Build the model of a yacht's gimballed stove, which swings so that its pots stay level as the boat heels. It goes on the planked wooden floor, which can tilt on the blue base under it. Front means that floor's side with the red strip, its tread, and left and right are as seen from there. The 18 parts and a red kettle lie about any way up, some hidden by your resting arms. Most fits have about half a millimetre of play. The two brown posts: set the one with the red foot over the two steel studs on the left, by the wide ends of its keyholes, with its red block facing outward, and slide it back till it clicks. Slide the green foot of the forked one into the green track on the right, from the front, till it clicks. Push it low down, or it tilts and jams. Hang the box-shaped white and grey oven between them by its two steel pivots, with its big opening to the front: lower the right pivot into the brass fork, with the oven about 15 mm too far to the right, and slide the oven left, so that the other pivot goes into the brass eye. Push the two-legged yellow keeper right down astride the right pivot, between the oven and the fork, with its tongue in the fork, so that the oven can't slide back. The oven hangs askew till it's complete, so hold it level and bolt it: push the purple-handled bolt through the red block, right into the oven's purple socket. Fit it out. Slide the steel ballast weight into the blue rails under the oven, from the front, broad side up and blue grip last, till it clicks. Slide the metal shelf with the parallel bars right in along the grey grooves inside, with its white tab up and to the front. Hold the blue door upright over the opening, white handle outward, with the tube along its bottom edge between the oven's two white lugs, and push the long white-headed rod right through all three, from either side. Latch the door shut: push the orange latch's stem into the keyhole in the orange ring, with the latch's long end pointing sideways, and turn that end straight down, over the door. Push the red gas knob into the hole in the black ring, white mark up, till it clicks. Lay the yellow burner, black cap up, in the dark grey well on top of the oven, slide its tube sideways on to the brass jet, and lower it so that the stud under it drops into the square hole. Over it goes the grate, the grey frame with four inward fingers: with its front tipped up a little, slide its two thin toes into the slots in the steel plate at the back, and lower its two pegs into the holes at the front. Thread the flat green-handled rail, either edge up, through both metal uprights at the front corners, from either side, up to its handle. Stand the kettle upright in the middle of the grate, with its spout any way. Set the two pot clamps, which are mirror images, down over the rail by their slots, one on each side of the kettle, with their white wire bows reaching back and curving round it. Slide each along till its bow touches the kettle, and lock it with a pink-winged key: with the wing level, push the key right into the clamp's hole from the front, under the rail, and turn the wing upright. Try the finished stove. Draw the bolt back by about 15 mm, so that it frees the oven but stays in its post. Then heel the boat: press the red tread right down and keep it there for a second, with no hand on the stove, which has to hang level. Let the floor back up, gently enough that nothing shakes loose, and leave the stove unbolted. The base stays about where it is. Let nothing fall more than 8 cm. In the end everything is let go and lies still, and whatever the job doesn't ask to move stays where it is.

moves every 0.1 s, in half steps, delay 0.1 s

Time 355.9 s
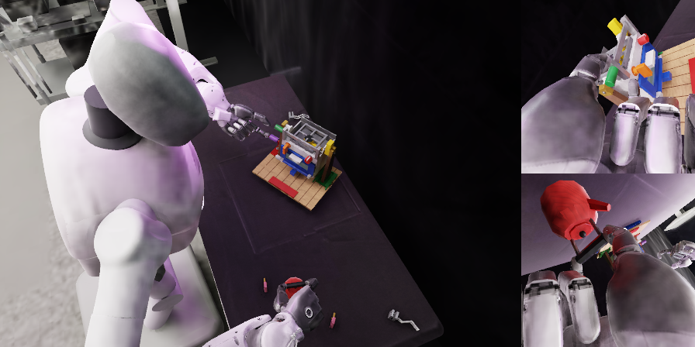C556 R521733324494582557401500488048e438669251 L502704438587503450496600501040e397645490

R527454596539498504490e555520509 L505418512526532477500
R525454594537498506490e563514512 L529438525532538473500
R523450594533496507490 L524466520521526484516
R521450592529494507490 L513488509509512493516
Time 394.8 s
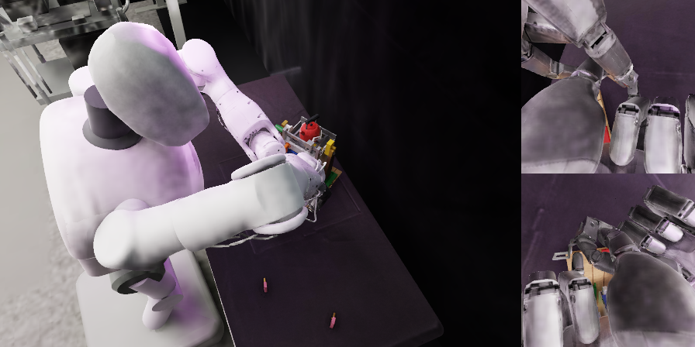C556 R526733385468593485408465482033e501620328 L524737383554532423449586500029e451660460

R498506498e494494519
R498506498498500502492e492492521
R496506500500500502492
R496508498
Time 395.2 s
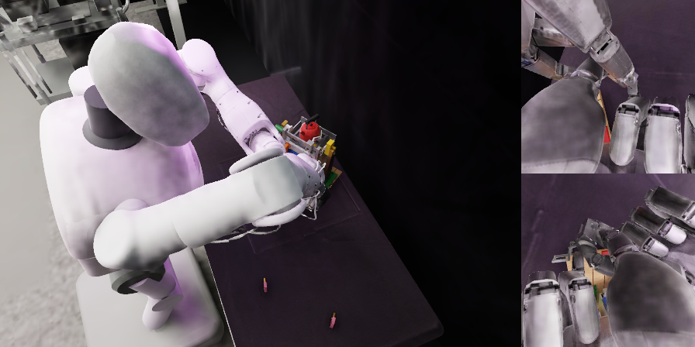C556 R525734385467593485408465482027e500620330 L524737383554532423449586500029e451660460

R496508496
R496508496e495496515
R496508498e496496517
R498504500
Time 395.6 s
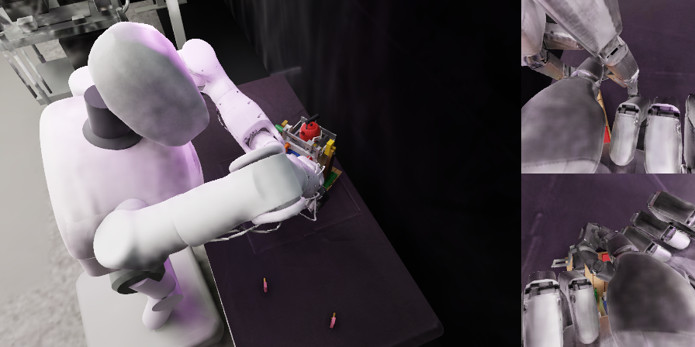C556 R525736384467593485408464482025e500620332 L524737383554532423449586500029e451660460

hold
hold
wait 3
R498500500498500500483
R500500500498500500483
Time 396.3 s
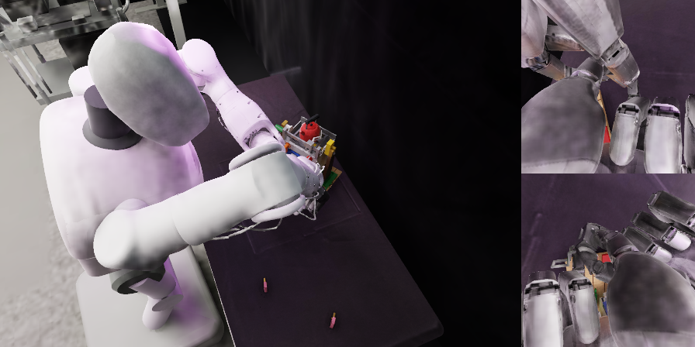C556 R524736385467593485408464482020e500620332 L524736383554532423449586500029e451660460

R502500498500500498494
R502500498500500498494
R502500498500500500494 L498500500500500502504
hold
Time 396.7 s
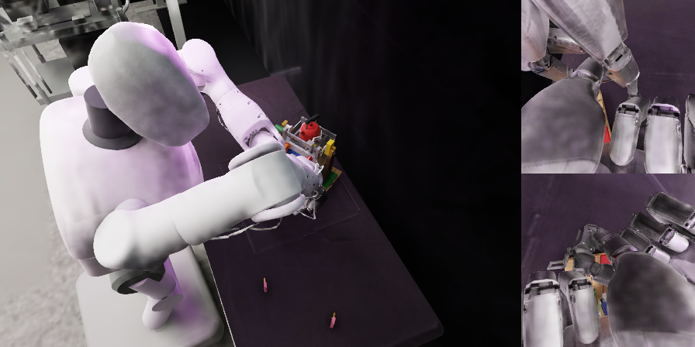C556 R524736385467593485409464482016e500620333 L524736383554532422449586500029e452660460

hold
hold
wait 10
L498500500500500500523
L498500502500500500523
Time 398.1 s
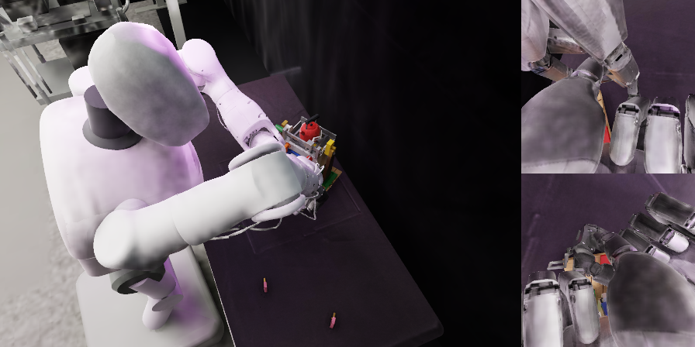C556 R524736385466593485409464482016e500620332 L524736383554532422449586500031e451660461

L490494517498498500513
L479488530
L477484536e483466528
L478484538e482460526
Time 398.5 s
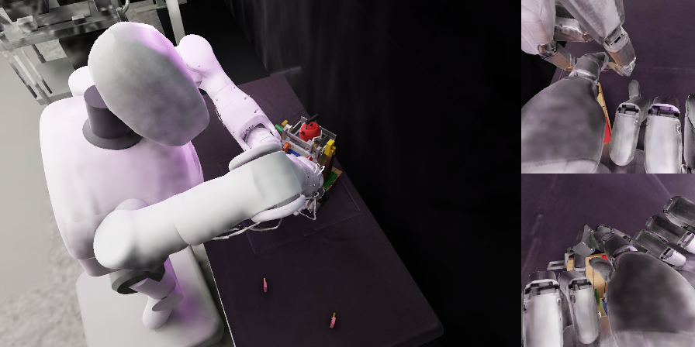C556 R524736384467593485408464482016e500620332 L520735387554532423448586499045e449659464

L488490523
L497498506
hold
hold
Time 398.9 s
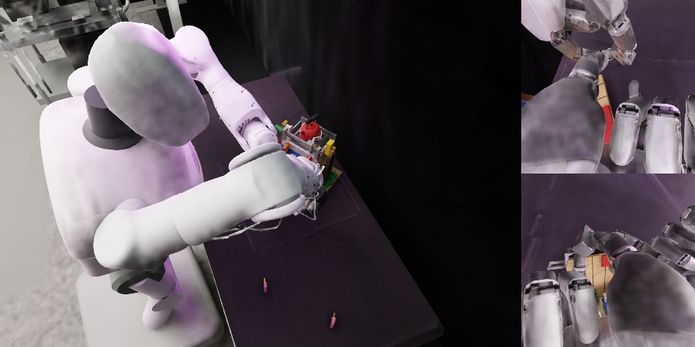C556 R524736384467593485408464482016e500620332 L518733390555532423449586499045e447654467

hold
L501482508502502496500
L499466514503502492500
L499434528505504485508
L498410538504504480508
L498402542504504478508
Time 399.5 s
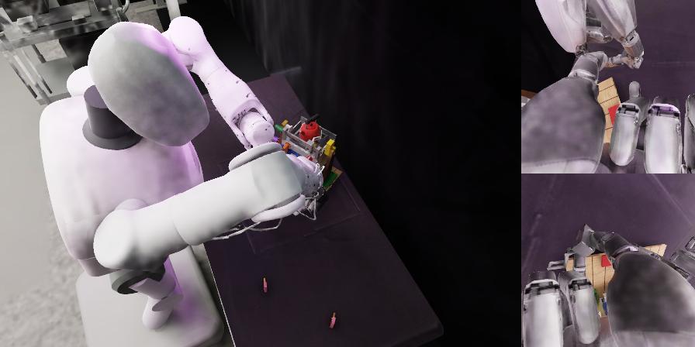C556 R524736384467593485408464482016e500620332 L518723394555529422456590502050e443648471

L498402542506504477505e451438531
L497404551505504473500e445442529
L497408557507506469500
R489488507500496500490 L496418567509508465500
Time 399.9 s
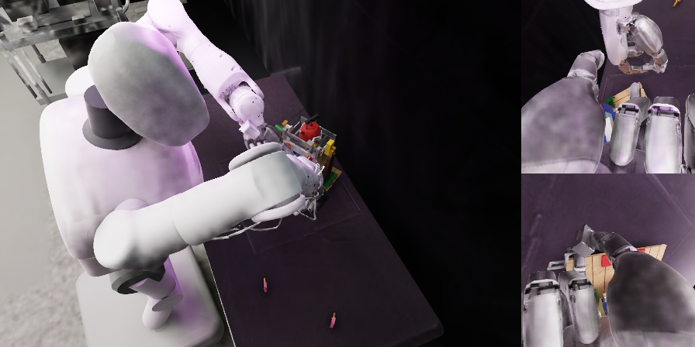C556 R524736384467593485408464482016e499619332 L517702404557522421473596507055e431637479

R477474514500490500490e485476508 L493424573508508461500
R456450526502478498490 L492436579508508459507
R437432538504470498490 L494446583510508457507
R434426543506468499490 L492458587512508453509
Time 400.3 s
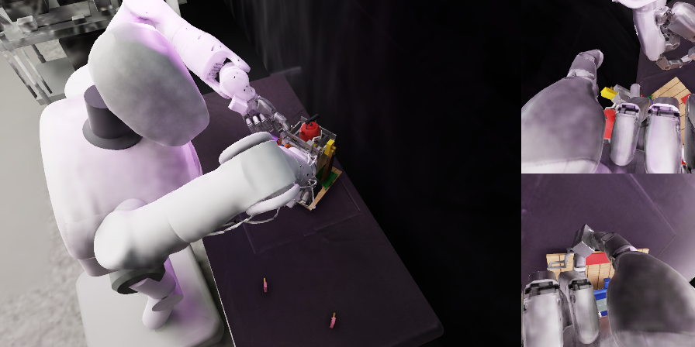C556 R517728389469593482411465471016e496613333 L515687420557510418503599515060e415633485

R436426542504468500490 L491466591511510451507
R445430556505466493490 L491502593510510453500
R454436569507462491490e488486497 L491534593510510453500
R469438579509460487490e498498500 L490566579508508459500
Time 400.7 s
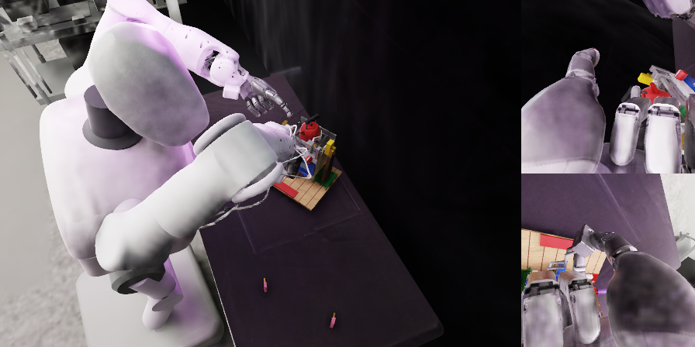C556 R504713400477595479421469447016e488604334 L514684439551497414540589521067e402638489

R482438584512462483490 L492582567509506465500
R496434583512468479490 L494566543506506475500
R509430577512472477490e499500508 L495544527503504486500
R539450575514480477490e517520508 L497520512501502494500
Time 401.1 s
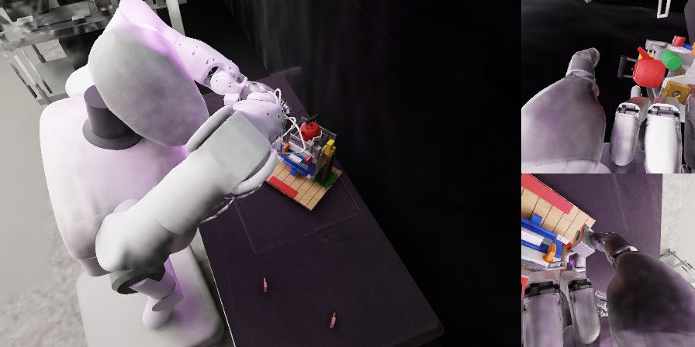C556 R501699418495599484434485426016e487603337 L512697452546490412560577523067e405645489

R567474572514488477490 L500506502
R579498567512492477490
R586512560510494479490
R555540533507496487490e534556519
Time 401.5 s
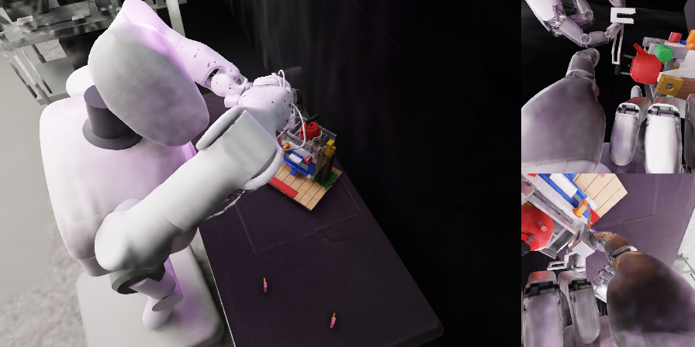C556 R516694433514599494441503420016e490609341 L512699453546490412561576523067e406646489

R525562510503500494490e541558504
R510540501
R502508502
hold
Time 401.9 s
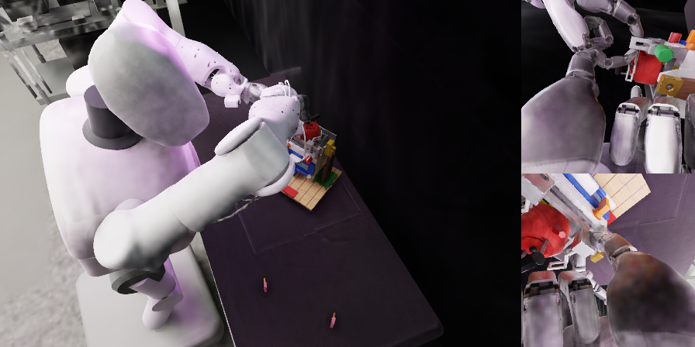C556 R521703436518598496441508419016e495617344 L512699453546490412561576523067e406646489

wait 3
R502500500498500502490
R502502500
R500506500e515518491
R500506500e519522488
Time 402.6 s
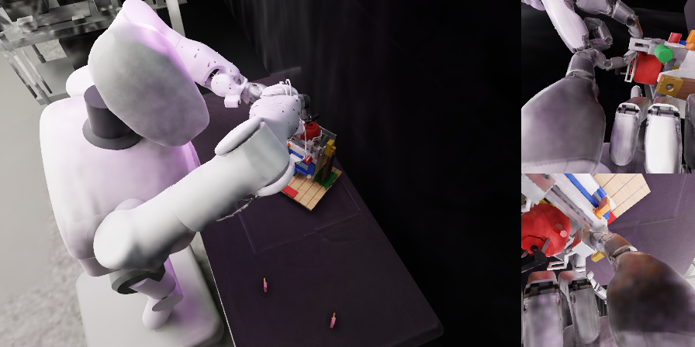C556 R522703436518598496441507419016e495618344 L512699453545490412561576523067e406646489

R502508498
R502506500
R502508500
R502508500
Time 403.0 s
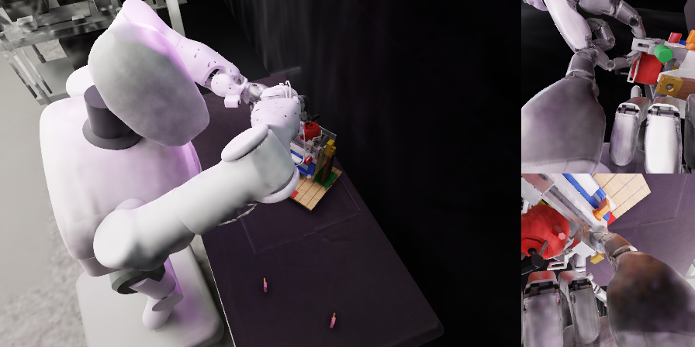C556 R522704436517598496441507419016e497621343 L512699453545490412561576523067e406646489

R500506500e513518491
Re513518491
R502502498
hold
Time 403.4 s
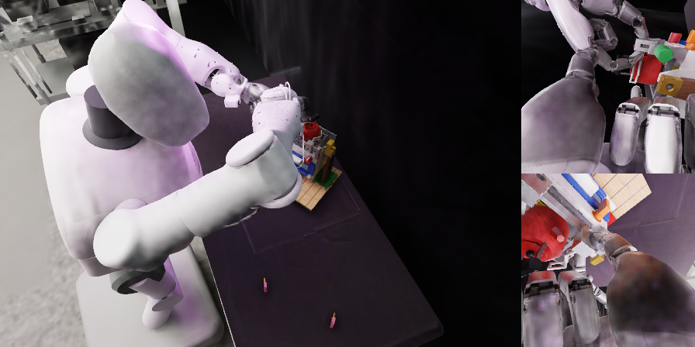C556 R521705436518598496441507419016e499623342 L512699453545490412561576523067e406646489

hold
R502506498
R502508498
R502506498
R502506500
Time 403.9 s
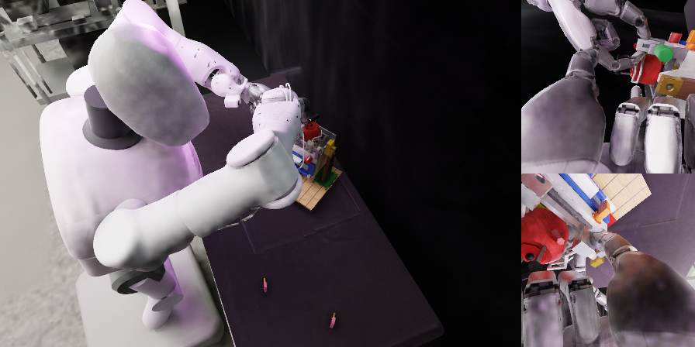C556 R522706436517598496441507419016e499624342 L512699453545490412561576523067e406646489

R500508500e509516493
R500508500e511518491
R502508498
R502506498
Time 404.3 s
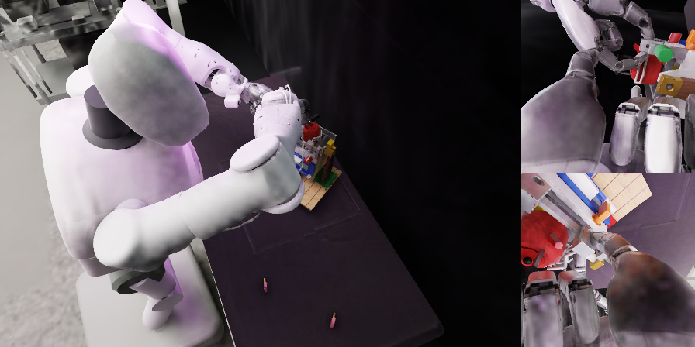C556 R522707436517598496441507419016e500626341 L512699453545490412561576523067e406646489

R502506498
R502506500
R502508500
R502506498e507514493
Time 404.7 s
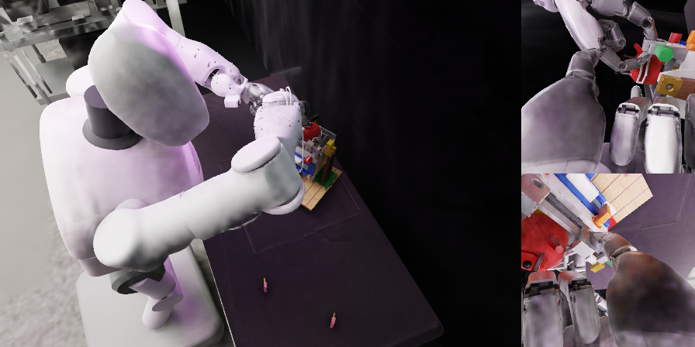C556 R522708436517598496441507419015e501627341 L512699453545490412561576523067e406646489

R504504498e509516491
R506504495
R504502498
hold
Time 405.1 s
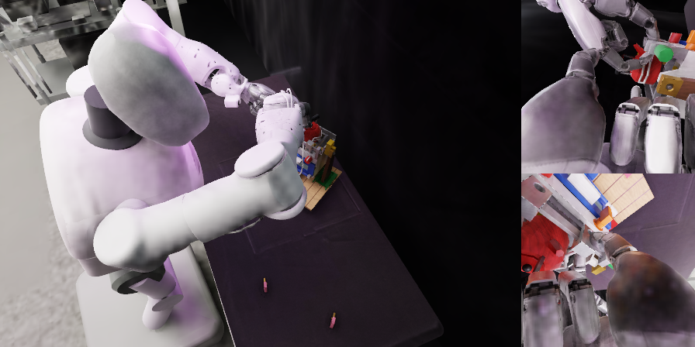C556 R522709435517598496441507419015e502629340 L512699453545490412561576523067e406646489

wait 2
R502500498500500500528
R506496497500500500528
R496482502500500500518
R487468507
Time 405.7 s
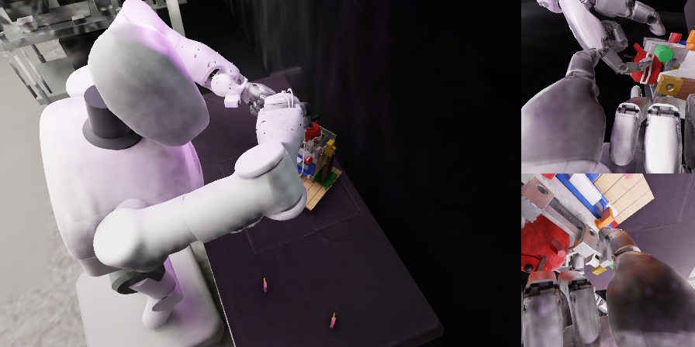C556 R523708435517598496441507419036e502628340 L512699453545490412561576523067e406646489

R481464512
R481464512
R489480507
R496494502e504506496
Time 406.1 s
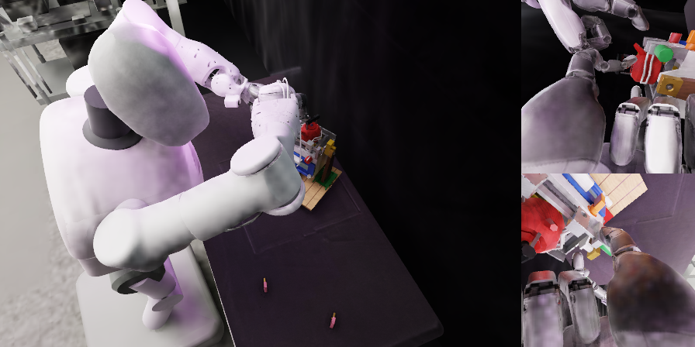C556 R519702437517598496441507419037e500625340 L512699453545490412561576523067e406646489

Re506508495
hold
hold
hold
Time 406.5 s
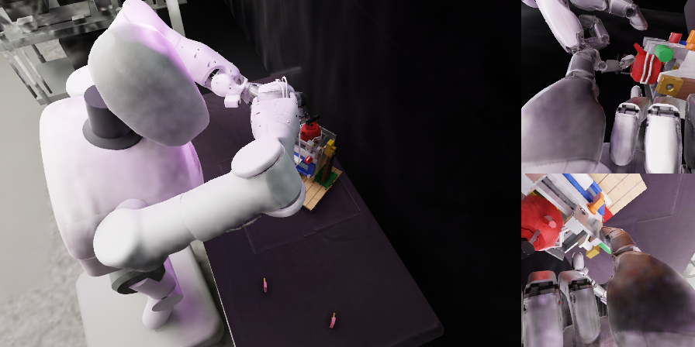C556 R519701437517598496441507419037e501626338 L512699453545490412561576523067e406646489

R502492484504504502500
R507484467506508501500
R514466440512514503500
R518454418519520506500
R521450410521522506500
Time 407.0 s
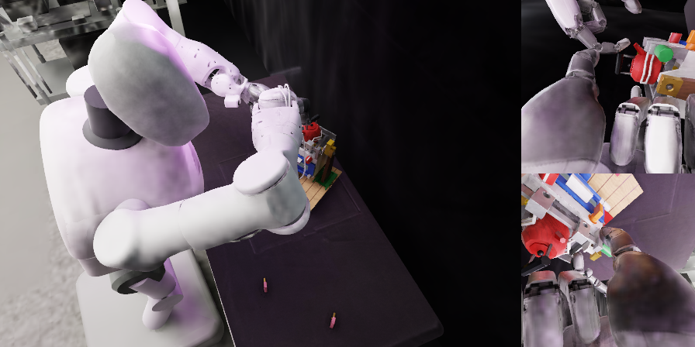C556 R521697428515599501435511425037e502624327 L512699453545490412561576523067e406646489

R519452408519522506500
R521462404519524506500
R523470401521524506500e471500384
R522488399521524506500e465510387
